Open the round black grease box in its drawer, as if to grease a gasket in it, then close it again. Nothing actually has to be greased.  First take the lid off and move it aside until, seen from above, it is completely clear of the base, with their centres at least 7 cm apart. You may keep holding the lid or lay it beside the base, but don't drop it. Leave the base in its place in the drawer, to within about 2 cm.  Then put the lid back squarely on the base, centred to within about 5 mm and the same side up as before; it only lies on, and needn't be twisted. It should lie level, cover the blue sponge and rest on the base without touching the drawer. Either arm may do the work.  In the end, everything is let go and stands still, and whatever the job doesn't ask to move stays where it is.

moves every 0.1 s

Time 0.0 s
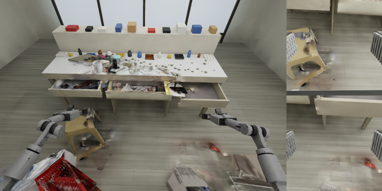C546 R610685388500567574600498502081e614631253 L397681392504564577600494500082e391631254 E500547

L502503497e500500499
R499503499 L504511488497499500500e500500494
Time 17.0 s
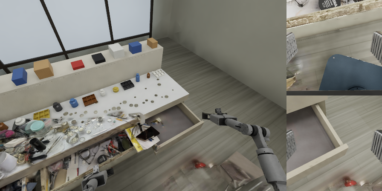C546 R610685388500567574600497502081e614631253 L441719307487589543595500530082e400627222 E500547

B519499481
B519499481
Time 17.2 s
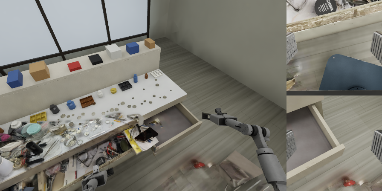C546 R610685388500567574600497502081e614631253 L441719307487589543595500530082e400627222 E500547

B518499481
B518499481
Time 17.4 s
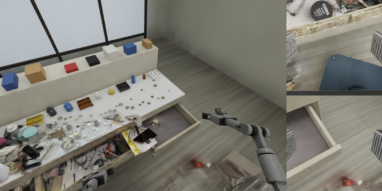C546 R610685388500567574600497502081e614631253 L441719307487589543595500530082e400627222 E500547

B513500487
B508500492
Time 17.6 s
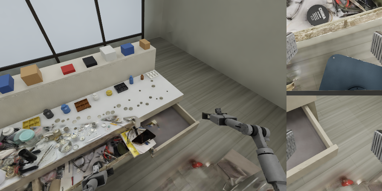C546 R610685388500567574600497502081e614631253 L441719307487589543595500530082e400627222 E500547

hold
hold
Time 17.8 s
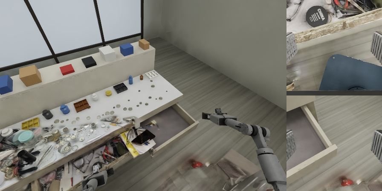C546 R610685388500567574600497502081e614631253 L441719307487589543595500530082e400627222 E500547

hold
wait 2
L492506510496499499500
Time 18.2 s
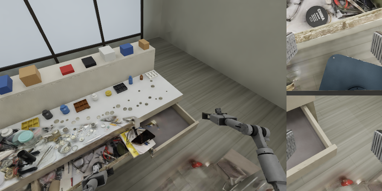C546 R610685388500567574600497502081e614631253 L440720307487590542595500530082e400627224 E500547

L483512521491498497500
L481512526491498497500e478509544
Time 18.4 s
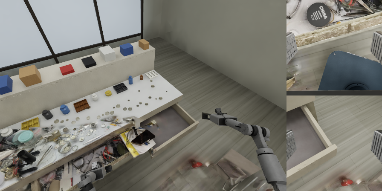C546 R610685388500567574600497502081e614631253 L436723311488593535595500532082e398629230 E500547

L481515525492498497500e473507549
L482518526492498497500
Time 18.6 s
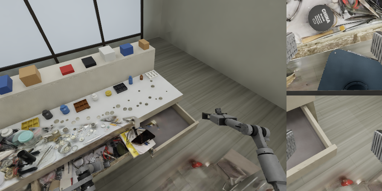C546 R610685388500567574600497502081e614631253 L433726315491595528594499534082e393630239 E500547

L482518523492498498500
L485522519492498497500e486500542
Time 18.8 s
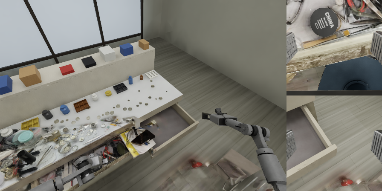C546 R610685388500567574600497502081e614631253 L430731319492597522594499535082e391630247 E500547

L488526516491498497500e487498544
L486524516492498498500
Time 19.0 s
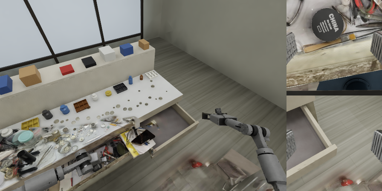C546 R610685388500567574600497502081e614631253 L426736322494599515593500537082e388630255 E500547

L494513511496499499500
L497512506
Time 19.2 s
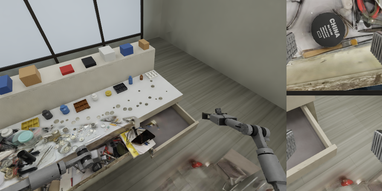C546 R610685388500567574600497502081e614631253 L425739324494599513593500537082e389630260 E500547

L498515503e497498512
L497514501e495498512
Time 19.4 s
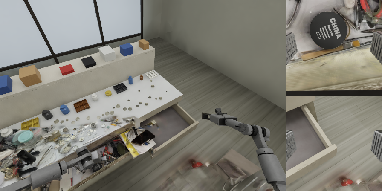C546 R610685388500567574600497502081e614631253 L425743324495599512593500537082e388629261 E500547

L497511502
L498509502
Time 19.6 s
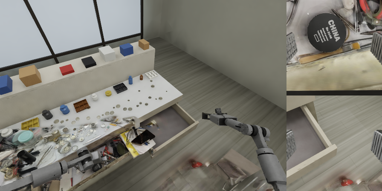C546 R610685388500567574600497502081e614631253 L425744325494599513593500537082e388629263 E500547

L498508501
L499506501
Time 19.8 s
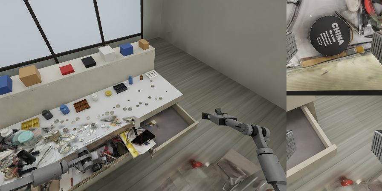C546 R610685388500567574600497502081e614631253 L423746325494599513593501537082e389629264 E500547

L499505501e496498508
L499505501e495498509
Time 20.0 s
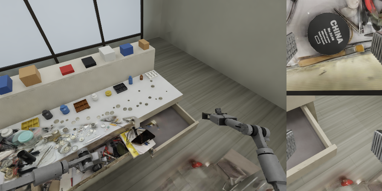C546 R610685388500567574600497502081e614631253 L425747324495599512593500537082e388629265 E500547

L502505501
L499505501
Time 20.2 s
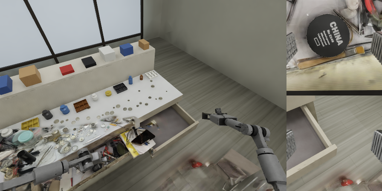C546 R610685388500567574600497502081e614631253 L424748325494599513593501537082e388629266 E500547

L500503500
hold
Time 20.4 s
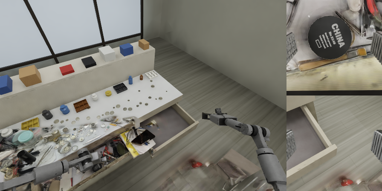C546 R610685388500567574600497502081e614631253 L423749325494599513593501537082e388628266 E500547

Le496499504
Le496499504
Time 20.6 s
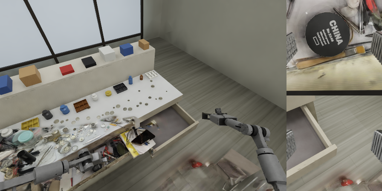C546 R610685388500567574600497502081e614631253 L425749324495599512593501537082e388628267 E500547

hold
hold
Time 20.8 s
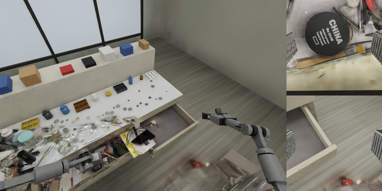C546 R610685388500567574600497502081e614631253 L425749324495599512593501536082e388628267 E500547

hold
L497506501
L495511501
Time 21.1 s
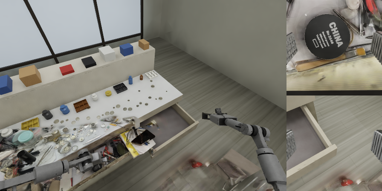C546 R610685388500567574600497502081e614631253 L423750325494599513593500537082e388628267 E500547

L494511501
L497506500
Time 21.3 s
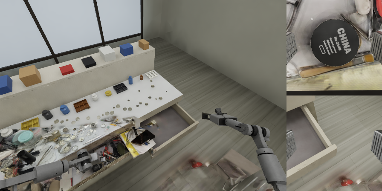C546 R610685388500567574600497502081e614631253 L421752326494599513593501538082e388628268 E500547

L498505500
L499506500e498498506
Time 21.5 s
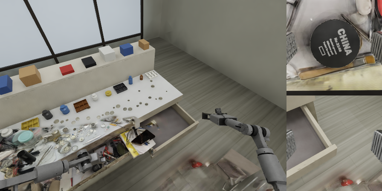C546 R610685388500567574600497502081e614631253 L421753325494599513593501537082e389628268 E500547

L499505500e497498507
L498504501
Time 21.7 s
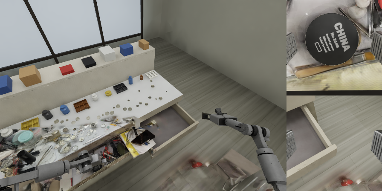C546 R610685388500567574600497502081e614631253 L422754325495599513593500536082e389628270 E500547

L499503501
L499504500
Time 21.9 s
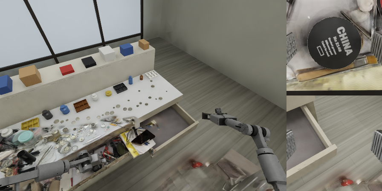C546 R610685388500567574600497502081e614631253 L421755326494599513593501537082e389628270 E500547

L499504500
L499504500
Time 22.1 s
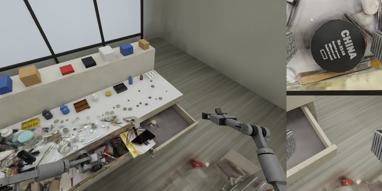C546 R610685388500567574600497502081e614631253 L420756326494599513593501537082e389628270 E500547

L500502500500500500495
L500500500500500500495e497499504
